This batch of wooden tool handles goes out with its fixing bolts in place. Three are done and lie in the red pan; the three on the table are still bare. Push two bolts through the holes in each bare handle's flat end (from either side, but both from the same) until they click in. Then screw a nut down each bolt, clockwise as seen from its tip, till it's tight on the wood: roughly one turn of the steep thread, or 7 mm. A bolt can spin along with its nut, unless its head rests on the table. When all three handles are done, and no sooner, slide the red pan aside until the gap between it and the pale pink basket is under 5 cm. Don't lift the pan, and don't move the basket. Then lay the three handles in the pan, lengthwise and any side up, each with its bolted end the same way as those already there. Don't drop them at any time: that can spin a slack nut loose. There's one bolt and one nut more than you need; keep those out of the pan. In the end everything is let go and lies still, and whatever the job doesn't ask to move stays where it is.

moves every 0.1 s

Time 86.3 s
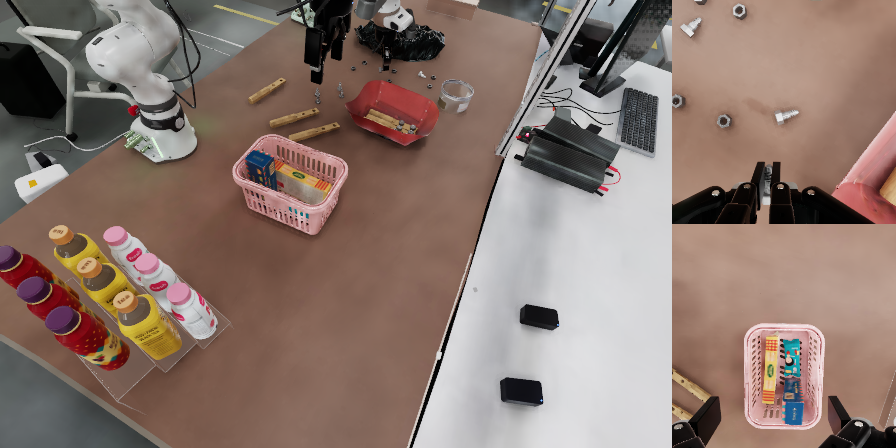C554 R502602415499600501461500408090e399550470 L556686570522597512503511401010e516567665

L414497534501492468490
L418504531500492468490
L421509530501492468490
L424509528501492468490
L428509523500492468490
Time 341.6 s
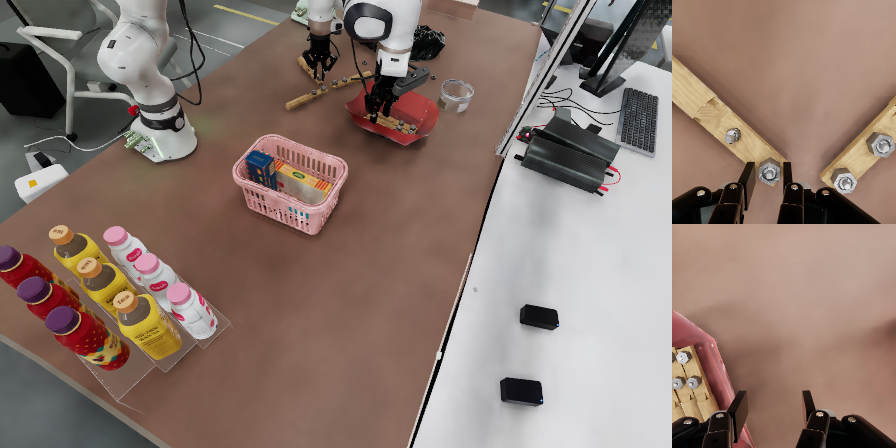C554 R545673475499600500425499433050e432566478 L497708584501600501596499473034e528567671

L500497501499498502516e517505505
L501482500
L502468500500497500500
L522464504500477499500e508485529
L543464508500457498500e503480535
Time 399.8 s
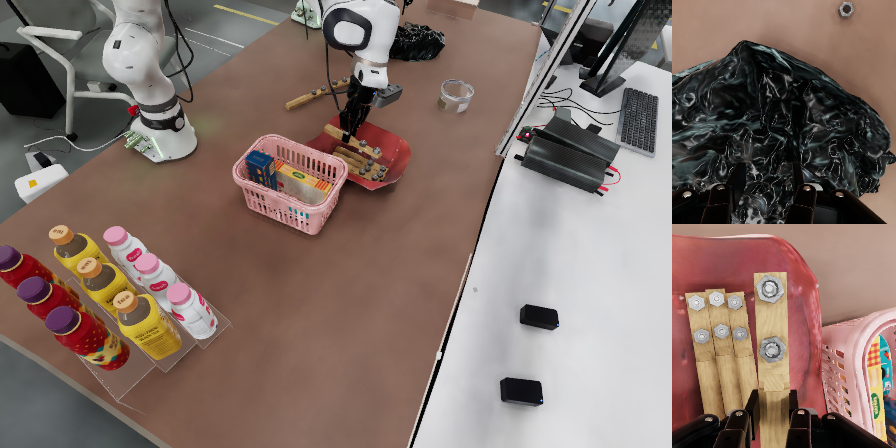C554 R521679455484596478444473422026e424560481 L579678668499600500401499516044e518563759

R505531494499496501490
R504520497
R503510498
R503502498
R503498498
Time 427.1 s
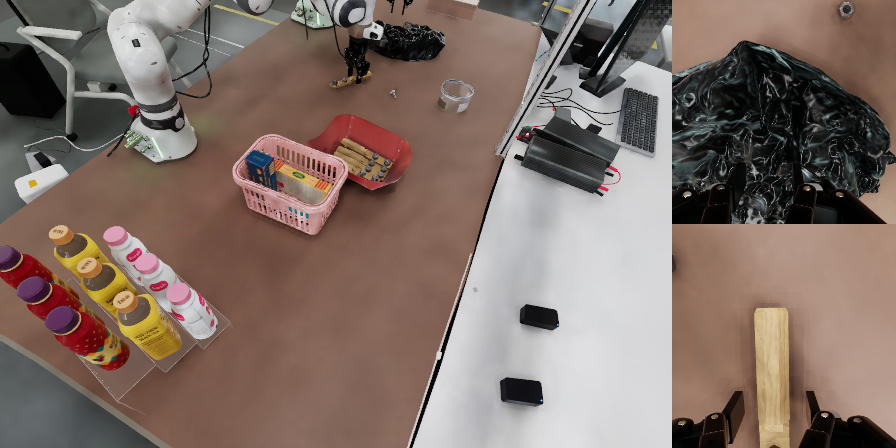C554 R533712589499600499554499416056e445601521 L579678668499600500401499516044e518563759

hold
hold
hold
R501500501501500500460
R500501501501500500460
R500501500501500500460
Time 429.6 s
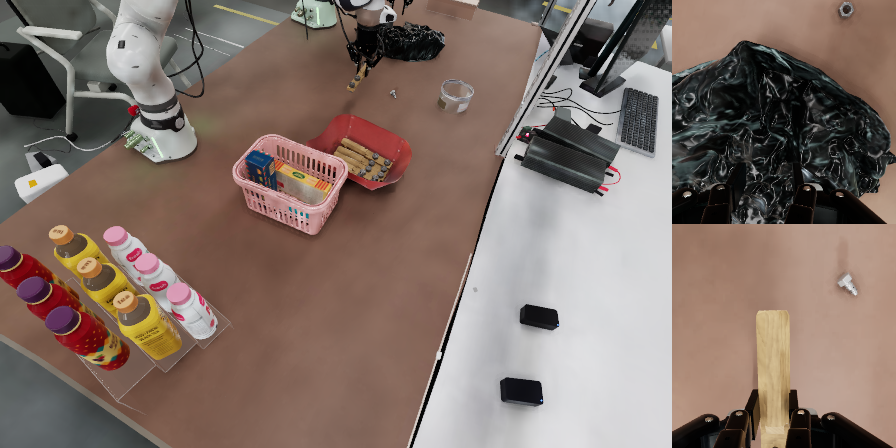C554 R536682549500600501593500462026e436572496 L579678668499600500401499516044e518563759

R476470412498459500490
R477481411499458501490
R477488410500458501490
R478492412500458501490
R479492414501459501490
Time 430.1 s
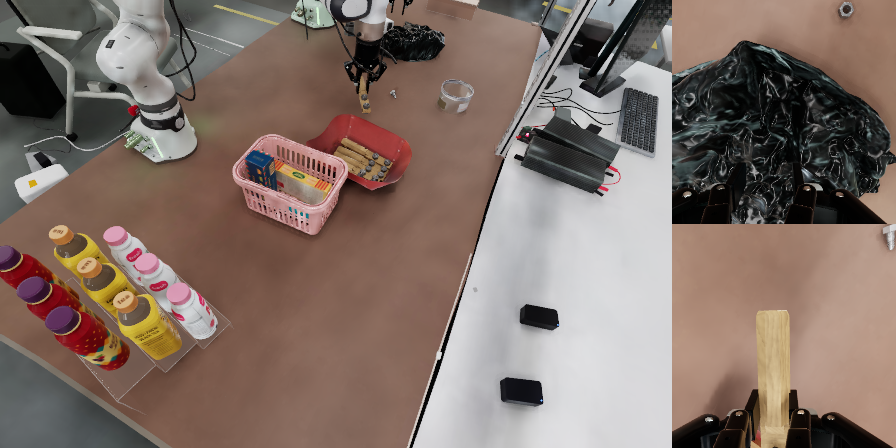C554 R533678513500600498599500514026e427562482 L579678668499600500401499516044e518563759

R479491416501459501490
R480490418502459501490
R481489420502459501490
R482489421502459501490
R483490428502462501490
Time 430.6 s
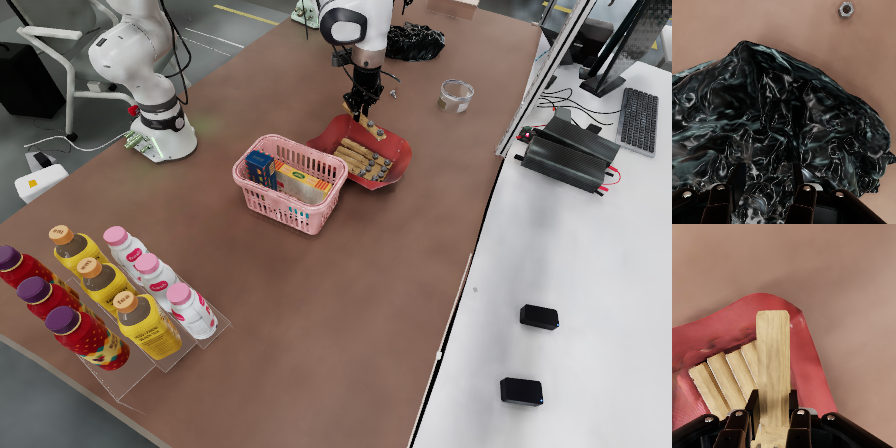C554 R531678478500600498579501562026e422559473 L579678668499600500401499516044e518563759

R484492435502465501490
R486503453502472500490
R488513468502479500490
R490519487502487500490
R493522498502492501490
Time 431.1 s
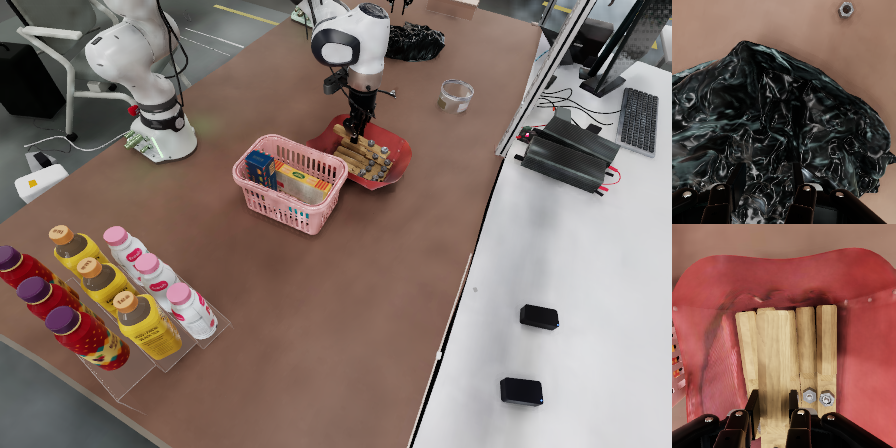C554 R528682461500600498558501581026e421559467 L579678668499600500401499516044e518563759

R496517503502495501490
R498510503501496501490
R499503501501497500490
R498498500
R498496500
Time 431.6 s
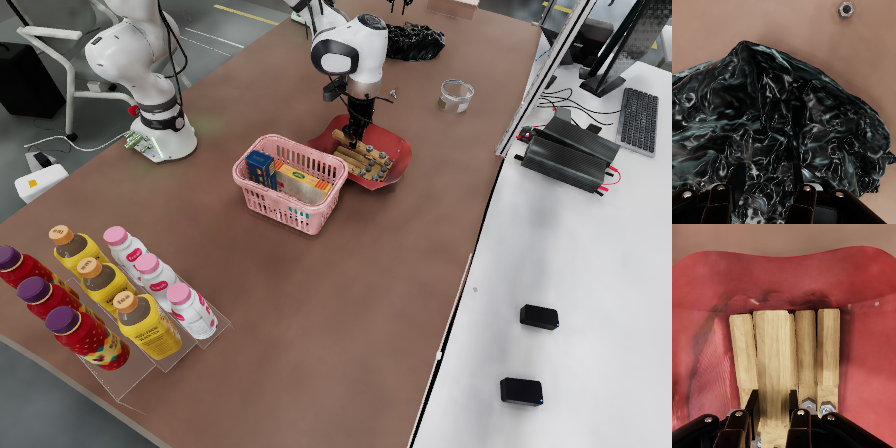C554 R527687462500600500557500582027e423561466 L579678668499600500401499516044e518563759

R497496500
R497496500
R497496500
R497496500
R497496500
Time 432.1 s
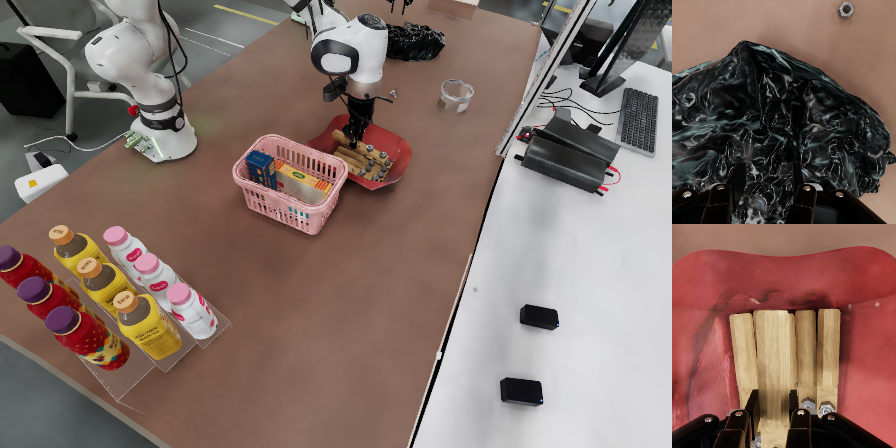C554 R527687462500600500557500582027e423561466 L579678668499600500401499516044e518563759

R497496500
R497496500
R497496500
R497496500
R497496500
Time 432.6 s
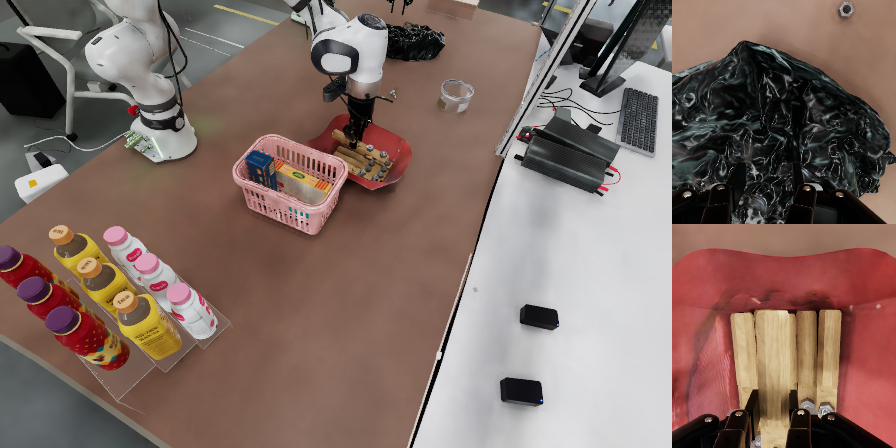C554 R528686461500600500555500583027e423561466 L579678668499600500401499516044e518563759

R497496500
R497497500
R496499500
R497500501
R497501501
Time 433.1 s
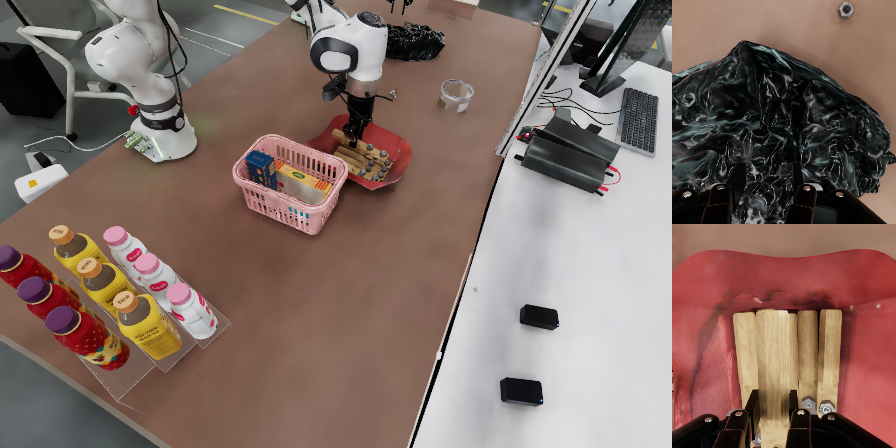C554 R527685461500600499555500583027e422560466 L578678668499600500401499516044e518563759

R498501501
R498501501
R498500501
R499510501
R500520500
R501530500
R504539500500501500490
R507542501
R509541501
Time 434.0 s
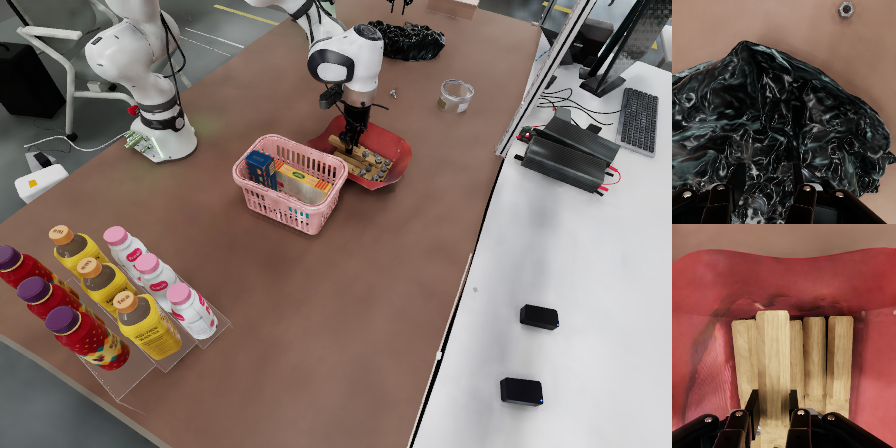C554 R525693461499600501556500583027e424562465 L578678668499600500401499516044e518563759

R510535500
R510529500
R510523501
R510520501
R510518501
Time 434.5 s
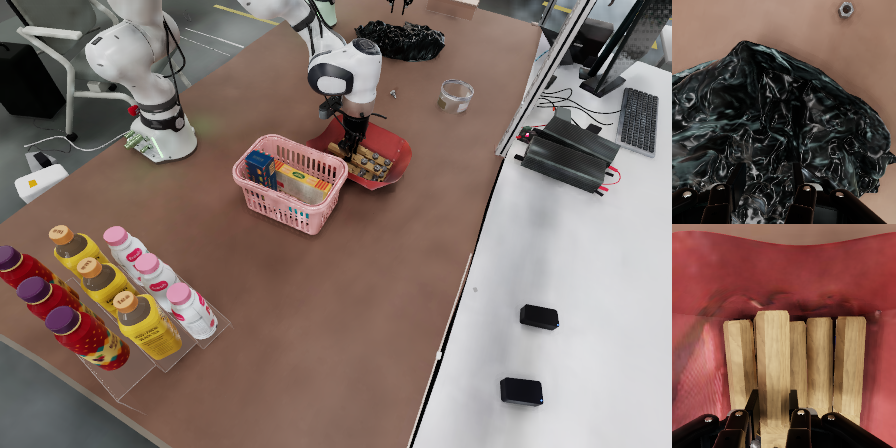C554 R525700461499600502555499583027e428565463 L578678668499600500401499516044e518563759

R510517501498502499490
R510516501498502499490
R510514500498502499490
R510513501497502499490
R509512501497502499490
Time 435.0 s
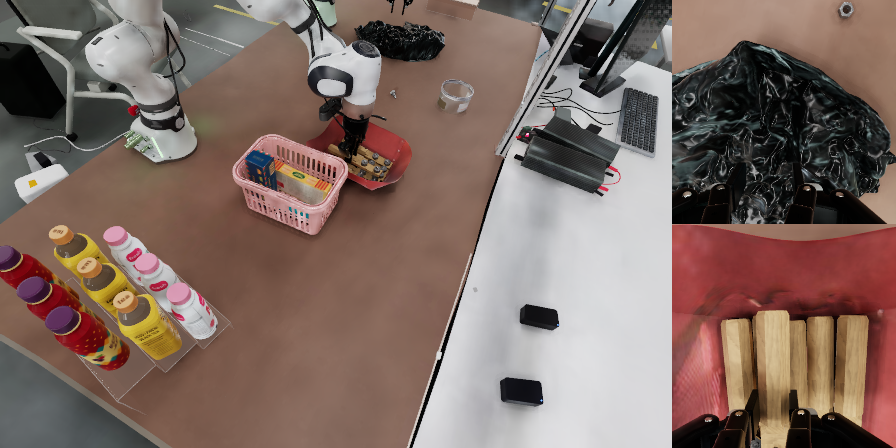C554 R525701461499600502555499583027e428565463 L578678668499600500401499516044e518563759

R509512501497502499490
R509512501
R509512501
R509512501
R508511502
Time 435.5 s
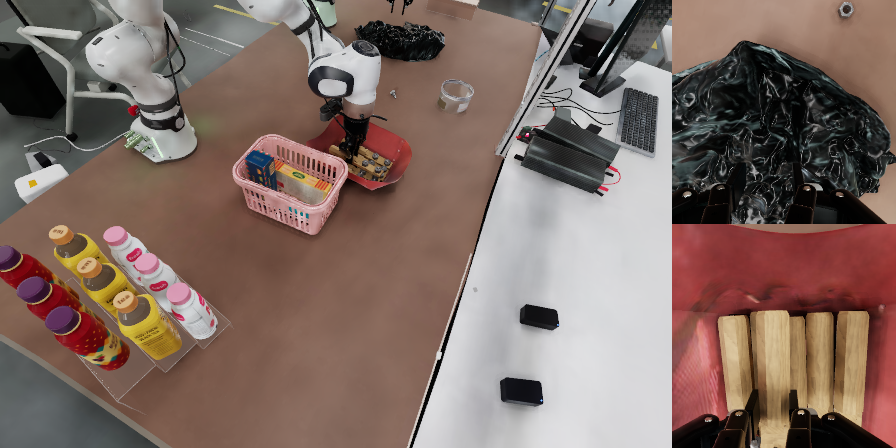C554 R526702461500600499556500583027e429566463 L578678668499600500401499516044e518563759

R506510502
R505509501
R504509501
R503509501
R502509501
R502509501
R501509500
R501509500
R501508500
R501508500
R501508500
R501508500
R501508500
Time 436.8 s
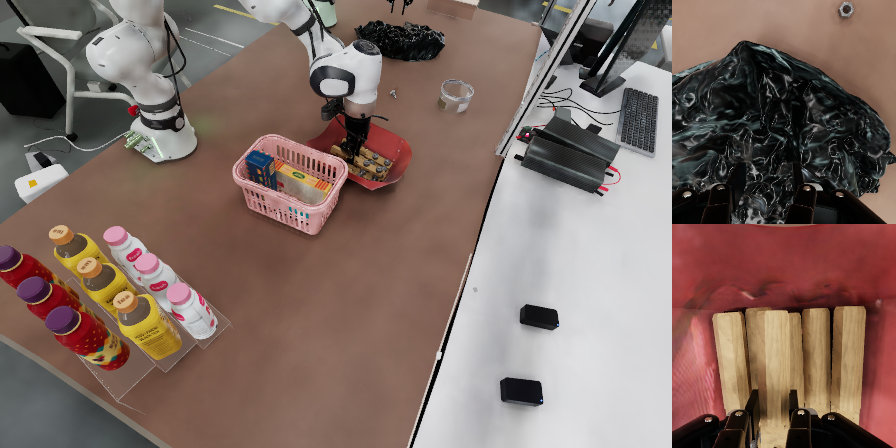C554 R527702461501600498556501583027e430566464 L578678668499600500401499516044e518563759

R500503500501500501514
R499498500501500501510
R499498500501500501510
R499498500
R500492500
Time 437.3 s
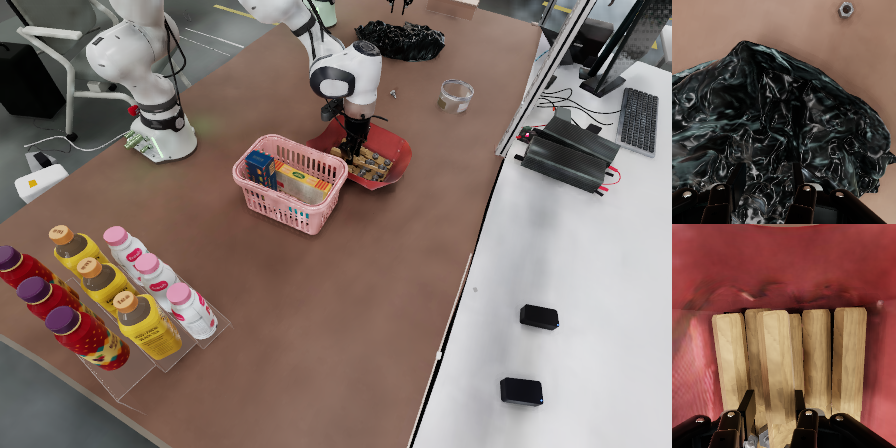C554 R527702461501600499556501583036e430566464 L578678668499600500401499516044e518563759

R500488499
R499480499
R498473500
R496461501
R494450501
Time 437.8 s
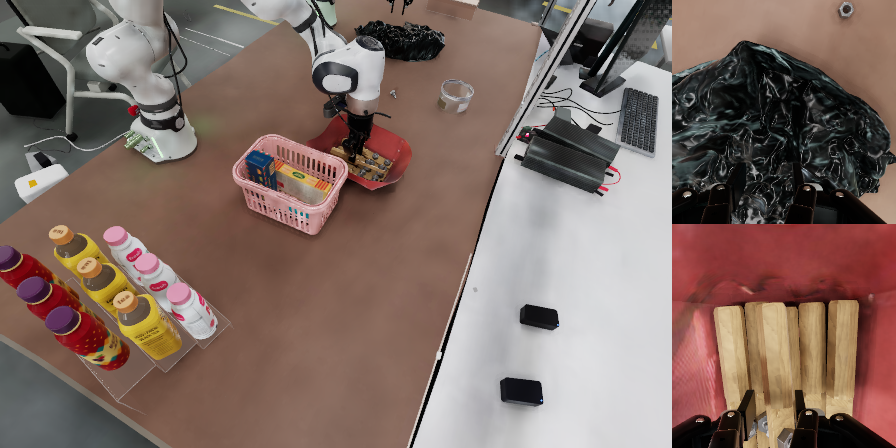C554 R529698461501600498556501583036e428565464 L578678668499600500401499516044e518563759

R486432502
R479420503
R468420505503499501500
R459425506503498501500
R455441507502498501500
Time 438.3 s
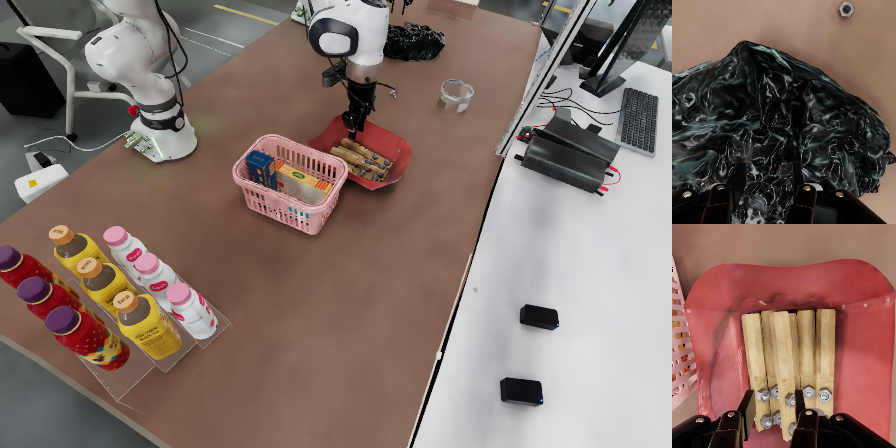C554 R526674461501600498558501582036e417557469 L578678668499600500401499516044e518563759

R453454507502498501500
R462472506502498501500
R471485505503498501500
R479493504503498501500
R483497504503498501500
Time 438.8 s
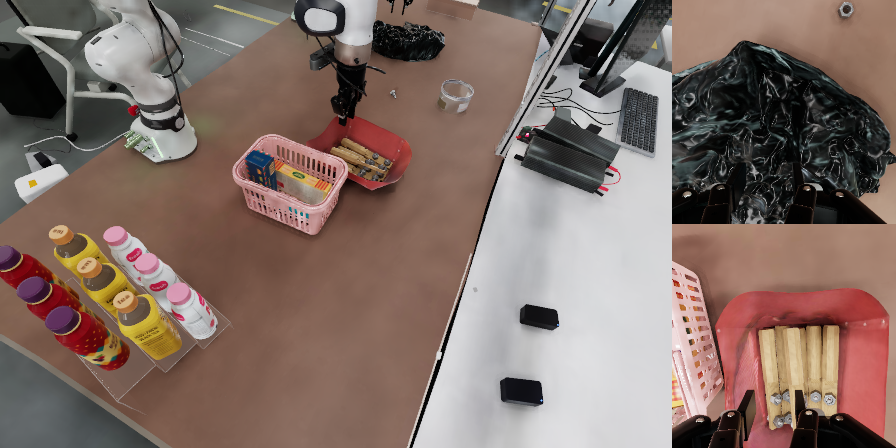C554 R518665462500600497557502582036e407552474 L578678668499600500401499516044e518563759

R485496504503498501500
R487495504503498500500
R487495504503498500500
R487494504503498500500
R488494504503498500500
R488494504503498500500
R488494504503498500500
R488494504503498500500
R488494504503498500500
R488494502
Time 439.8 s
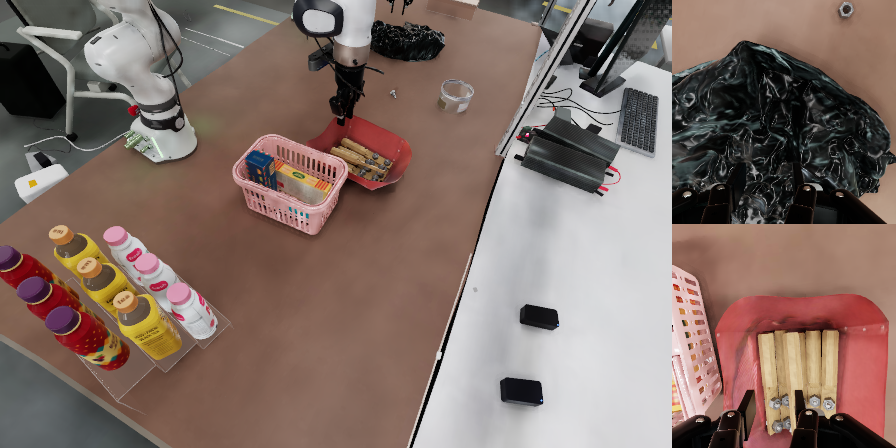C554 R517666462500600499556501583036e407552474 L578678668499600500401499516044e518563759

R490495501
R493496501
R496498502
R497499502
R498499502
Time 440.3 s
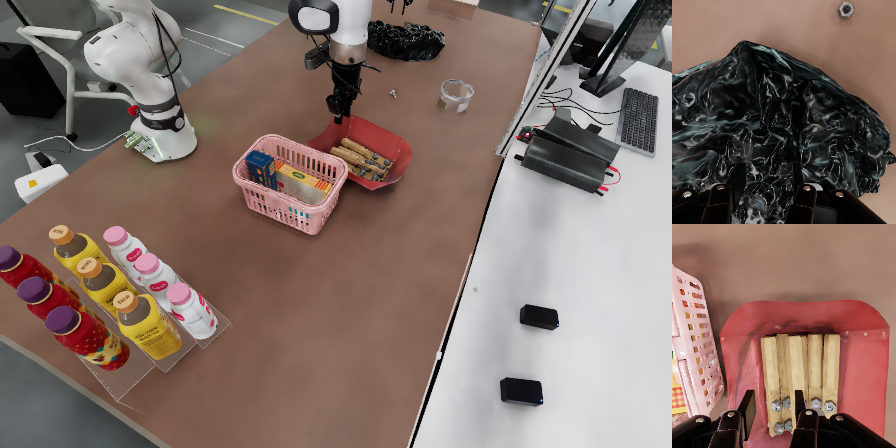C554 R515665462500600499556501583036e405551475 L578678668499600500401499516044e518563759

R498499501
R498499501
R498499501
R499499501
R499499501
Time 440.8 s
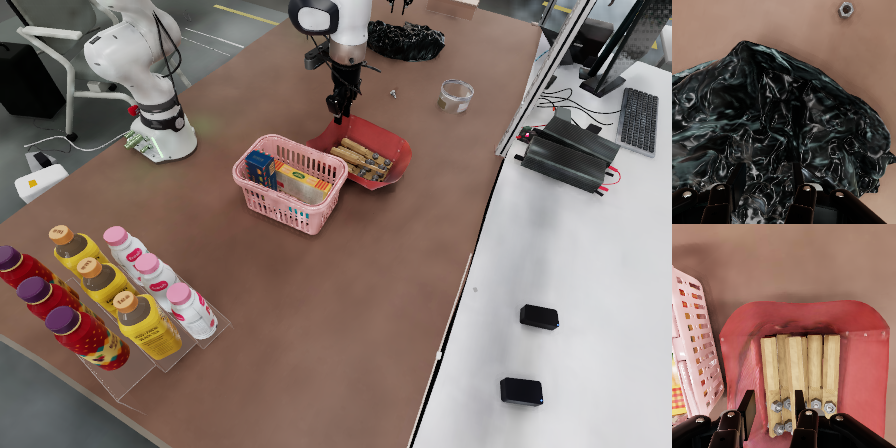C554 R515665462500600499556501583036e405551475 L578678668499600500401499516044e518563759

R499498501
R499498501
R499499501
hold
hold
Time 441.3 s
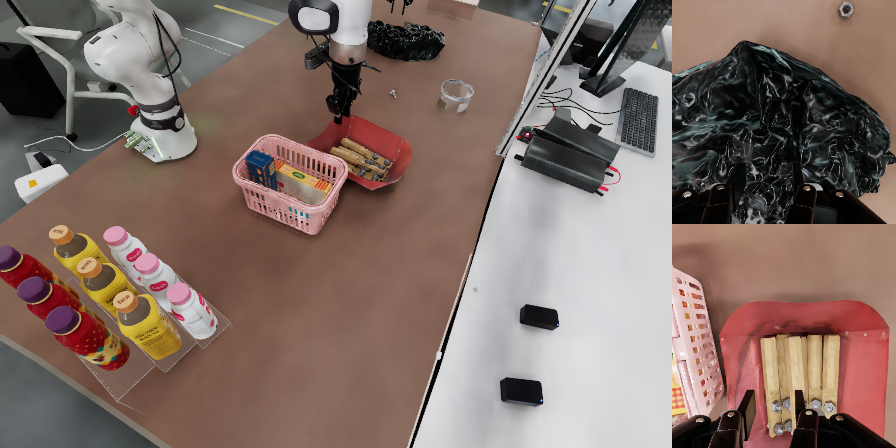C554 R515665462500600499556501583036e405551475 L578678668499600500401499516044e518563759

done
